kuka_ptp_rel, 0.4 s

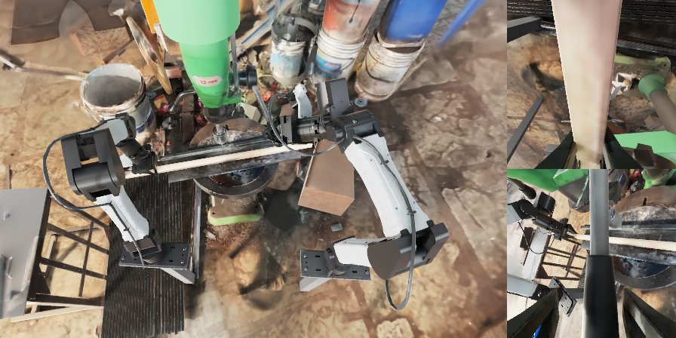R joints 22 75 82 -56 -37 16, 264 -68 309, 27 76 -59, 46 -64 -61, 55. L joints 19 105 64 -53 11 -86, 288 348 18, -1 -19 -98, 97 25 -6, 19. Camera -172 -37 901, 48 3 -88, 6 -100 0

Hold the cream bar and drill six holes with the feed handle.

R: PTP_REL {A1 -0.03, A2 0.13, A3 0.16, A4 -0.08, A5 -0.21, A6 -0.22}
R: GRIP(55.3)
L: PTP_REL {A1 2.90, A2 3.10, A3 3.03, A4 -0.55, A5 0.13, A6 2.46}
L: GRIP(0.0)
